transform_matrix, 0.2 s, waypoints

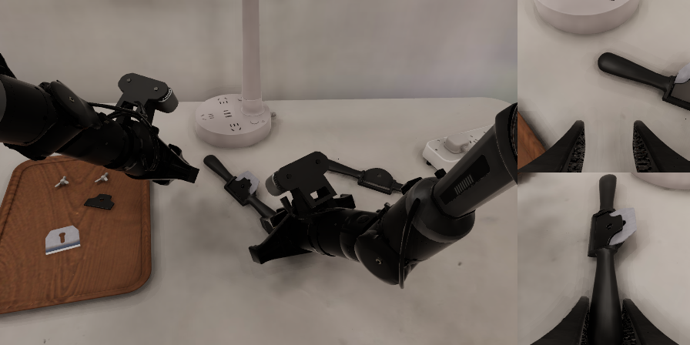R 437 -49 11, 68 50 -54, 59 -81 0, 22. L 505 103 59, 59 -36 -72, -51 -86 1, 31. Camera -5 -20 468, 77 -1 -64, -1 -100 0
right matrix: 0.438 0.592 0.677 0.437 0.316 -0.806 0.500 -0.049 0.841 -0.005 -0.540 0.011; gripper: 0.022
left matrix: 0.620 -0.514 0.593 0.505 -0.363 -0.858 -0.363 0.103 0.696 0.010 -0.718 0.059; gripper: 0.031

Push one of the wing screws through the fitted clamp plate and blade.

right matrix: 0.433 0.597 0.675 0.436 0.326 -0.802 0.500 -0.049 0.840 0.004 -0.542 0.011; gripper: 0.018
left matrix: 0.665 -0.281 0.692 0.507 -0.181 -0.960 -0.216 0.165 0.725 0.018 -0.689 0.060; gripper: 0.030
